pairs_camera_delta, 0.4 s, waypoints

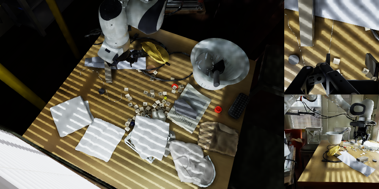R -86 -134 854, 2 34 94, 98 -18 5, 64. Camera 834, 0 -45 -89

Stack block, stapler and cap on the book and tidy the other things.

position x=-75 y=-7 z=+30 rotation rx=+11.7 ry=-2.6 rz=+3.5 grip=-8
